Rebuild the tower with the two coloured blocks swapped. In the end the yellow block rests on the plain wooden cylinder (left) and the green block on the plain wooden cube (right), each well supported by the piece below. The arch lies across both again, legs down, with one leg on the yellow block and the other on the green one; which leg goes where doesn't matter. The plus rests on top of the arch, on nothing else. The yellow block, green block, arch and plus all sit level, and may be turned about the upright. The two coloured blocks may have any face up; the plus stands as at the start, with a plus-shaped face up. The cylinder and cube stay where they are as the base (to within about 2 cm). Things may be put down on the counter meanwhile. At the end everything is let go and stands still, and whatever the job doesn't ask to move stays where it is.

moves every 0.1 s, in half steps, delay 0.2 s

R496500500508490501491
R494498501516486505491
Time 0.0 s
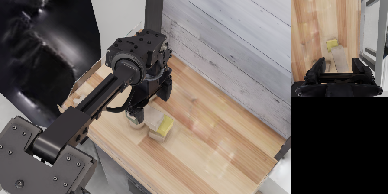C567 R501695326505597478429488431056

R492498497518484504500
R492498497518484504500
R496502498518484504500
R502502500519486506500
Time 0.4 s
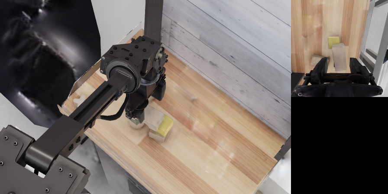C567 R500695326506599488440494420048

R502500498511496505500
R504498498504506502500
hold
hold
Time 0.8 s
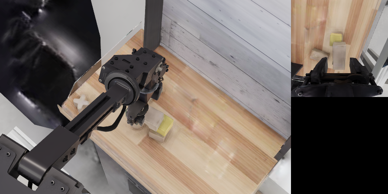C567 R499696326504600497449500414048

hold
R502512498500504502500
R502522498498504502500
R500524498
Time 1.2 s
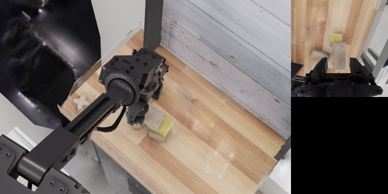C567 R500696326504600498449501414048

R500524498
R498516498
R498516498
R500516500
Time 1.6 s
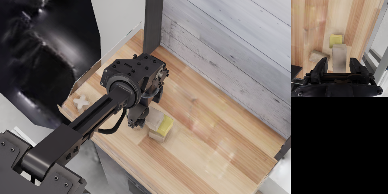C567 R500700326504600498448501414048

R500518498
R500518500
R500516498
R498512498
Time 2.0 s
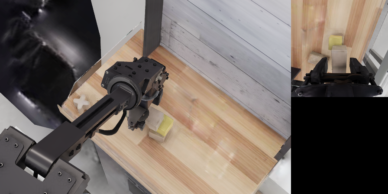C567 R500702326505600498448501414048

R500506498
R500504500
R500504500
R500504500
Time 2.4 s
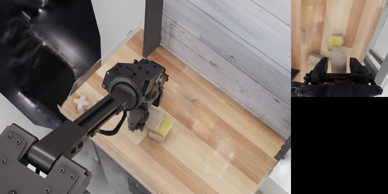C567 R500703326504600498448501414048

hold
hold
hold
hold
hold
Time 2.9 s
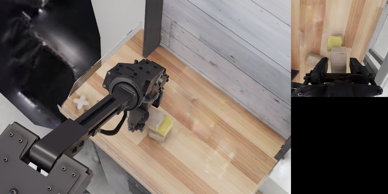C567 R500704325504600498448500415048

R500500500498502502460
R500500500498500502460
R500502498500500500468
R498502498500500500472
R498500500500500502472
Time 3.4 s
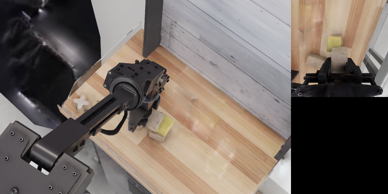C567 R500704325503600497448499415029

R500498500500500500472
R511470505
R521442508504500498490
R549458512
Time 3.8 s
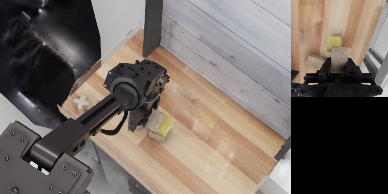C567 R499704325502600497447498415029

R569484512504500498490
R567502506
R561524504
R559536507
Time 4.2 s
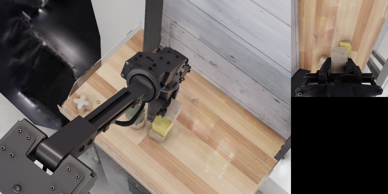C567 R509698328504600499448501415029

R559542507
R545546508
R531548505
R518544502
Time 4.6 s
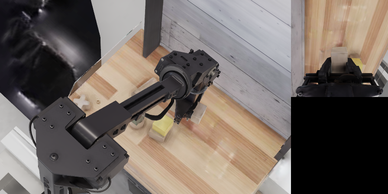C567 R520705329502600497447499415029

R516534503
R512522503500500498490
R506518501
R502516500
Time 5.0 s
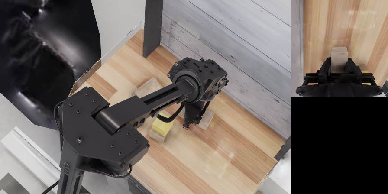C567 R523713329502600497447498415029

R500516498
R498516498
R498516496498500500490
R498516496
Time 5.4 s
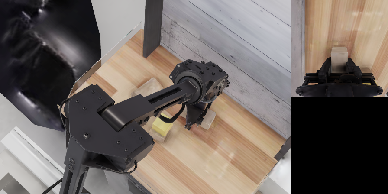C567 R524715330504600498447501415029

R498514496
R498508498
hold
hold
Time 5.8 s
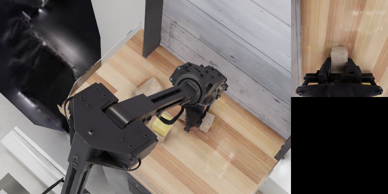C567 R524718330503600498447500415029

hold
R500502500500498500520
R498500500500498500520
R500500498500500500516
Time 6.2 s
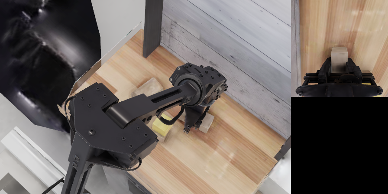C567 R524718330503600498447499415030

hold
hold
hold
hold
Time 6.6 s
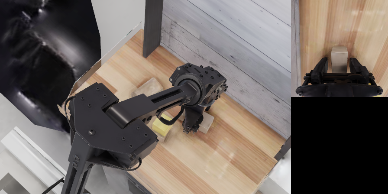C567 R524718329503600498447499415047

R502456502
R503414506502500500500
R476408500504504498500
R447420493504508498500
R438452486500506500500
R445478491502500498500
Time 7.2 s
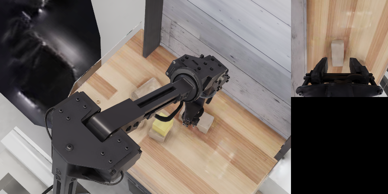C567 R521706328503600497444499417047

R455490492
R465490493502502498500
R476490500
R484500501
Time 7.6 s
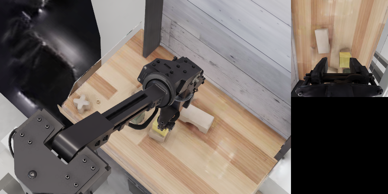C567 R511702325502600496442498419047

R488508501500502500500
R488510501
R490510501
R488512501
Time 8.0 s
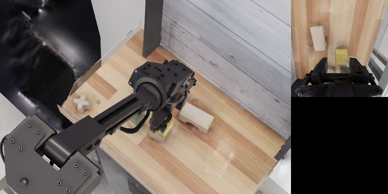C567 R509702324502600497441499420047

R488512501500502500500
R492508501
R494504503
R496502504
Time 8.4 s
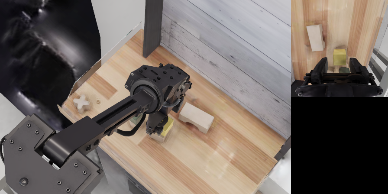C567 R508704324503600497440500420047

R496500502
R496500502
R496500502
hold
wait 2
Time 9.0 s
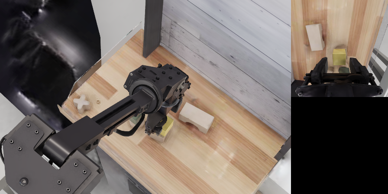C567 R507705324503600497440500420047

hold
R500510502
R500520500
R500522498
R500516498
R500514500
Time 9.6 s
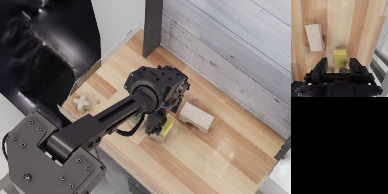C567 R507707324503600498440500420047

R500516498
R498516498
R498516498
R500510498
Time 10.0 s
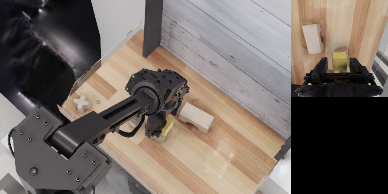C567 R507710324503600498440500420047

hold
hold
hold
hold
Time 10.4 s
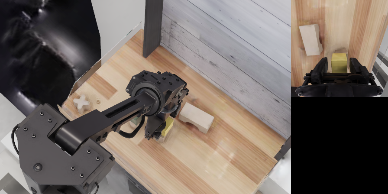C567 R507711324503600497440500420047

R498500500500500500460
R500500502500500500460
R500500500500500500468
R500500500500500500474
R500500502500500500474
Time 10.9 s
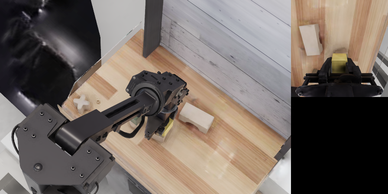C567 R507711324503600497440500420027

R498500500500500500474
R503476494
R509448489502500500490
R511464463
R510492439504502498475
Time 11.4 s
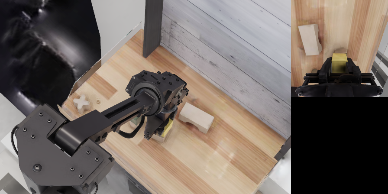C567 R506710323502600496440498420027

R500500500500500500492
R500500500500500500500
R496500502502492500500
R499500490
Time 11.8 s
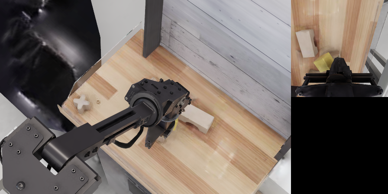C567 R507707320503600497441499419000

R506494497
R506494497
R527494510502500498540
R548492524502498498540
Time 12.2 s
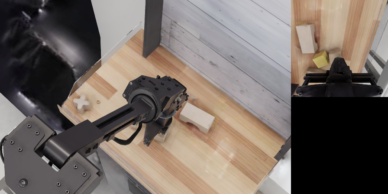C567 R506708320502600497443498418000

R559498529500498498536
R554506521498500500516
R546508516496500500505
R537506513
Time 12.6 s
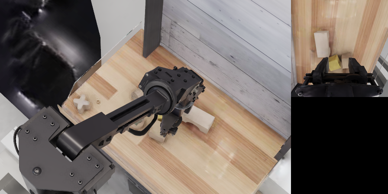C567 R515707325504600499444502417045

R527506508
R521510506
R516512505498498500500
R514512505
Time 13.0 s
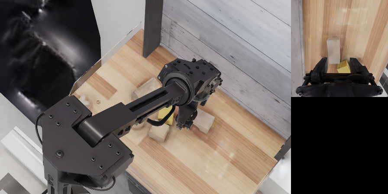C567 R521707328504600499444502417048

R514510505
R516510503500500498500
R514510503
R514508503
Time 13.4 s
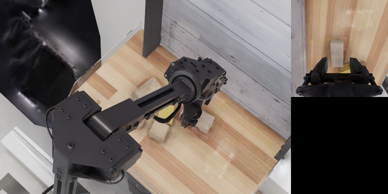C567 R523709329503600498445501417048

R510506503
R508502501
R506502499
R506500501
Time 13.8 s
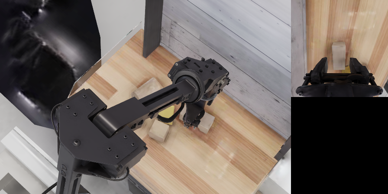C567 R524711329503600498444501417048

R506500499
R504502500
R504500500
R504500500
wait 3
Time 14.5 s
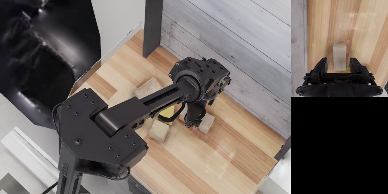C567 R524711329504600498445501417048

R496512500500498500500
R492520501498498502500
R488524497
R488522499496496502500
R488514499
R490514499
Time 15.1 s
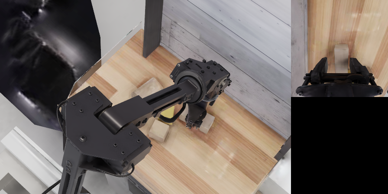C567 R525713330505600499445502417048

R492516499
R492518499
R490520499
R492516499
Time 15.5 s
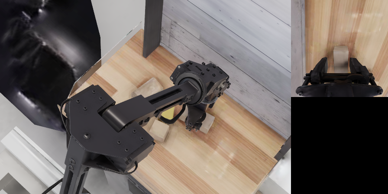C567 R525715330505600498445501416048

R492510499
R492504499
R492504499
R492504499
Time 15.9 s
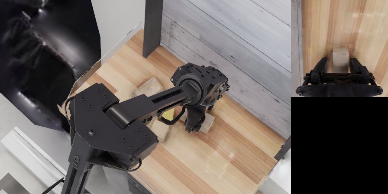C567 R525717330504600498445501416048

R492502501
R494502501
R494500501
hold
hold
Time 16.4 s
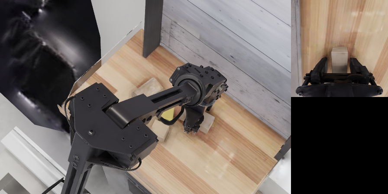C567 R524718329504600498446500416048

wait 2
R500500500500500500460
R500500500500500500460
R500500500500500500468
R500500500500500500472
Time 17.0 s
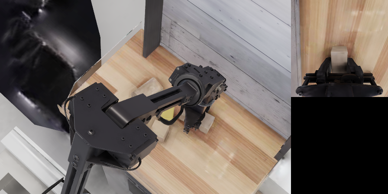C567 R524718330504600497446500416031

R500500500500500500473
R500500500500500500473
R510480495502502500490
R517462490502502498490
R523472484
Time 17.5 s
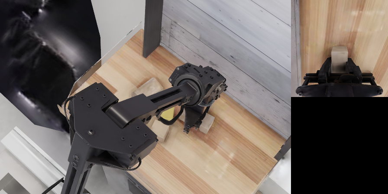C567 R524718329504600497446500416028

R526490478500504500490
R524500474
R522500478
R517500484
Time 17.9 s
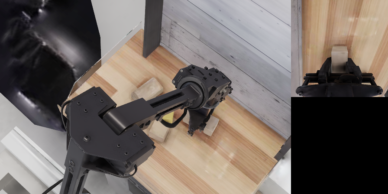C567 R526715327504600497447500415028

R511506491
R507512491
R505514493
R507516493
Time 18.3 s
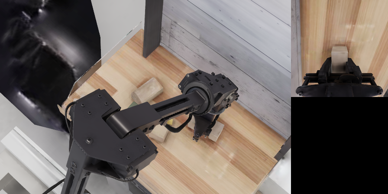C567 R528715325503600497446499416028

R505514493
R505508493
R504504496
R505502493
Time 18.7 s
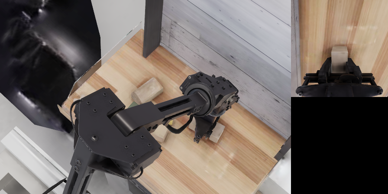C567 R528717325504600497446500416028

R506500495
R506502495
R504502498
hold
hold
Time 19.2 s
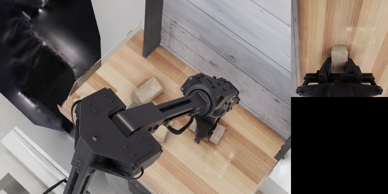C567 R529718324504600497445500416028

hold
R502500500500500500520
R500500498500500500520
R500500500500500500516
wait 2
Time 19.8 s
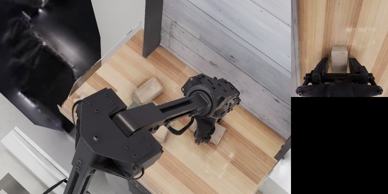C567 R529718324504600497445500416046

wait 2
R502484502
R502468504502500498500
R500466500502516500500
R502462502502532498500
R496464504502534498500
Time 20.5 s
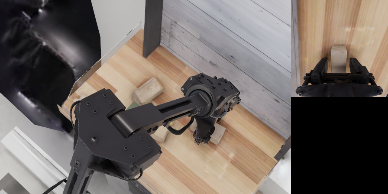C567 R529716324503600497444499417047

R489462509502530500500
R478464506500532500500
R470470505500532500500
R465474507500530500500
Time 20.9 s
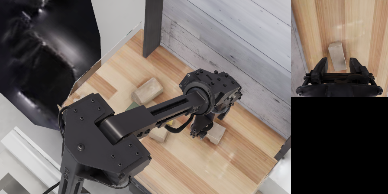C567 R528710324503600497426500433047

R463476507498530500500
R461478508500530500500
R460482506500530502500
R457482508500530502500
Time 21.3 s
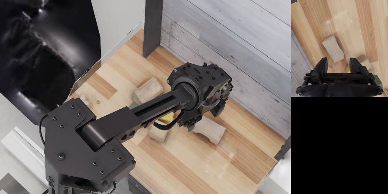C567 R523705326503600496411501454047

R453484512502534504500
R453486512502532504500
R455488508500530502500
R455488510500530502500
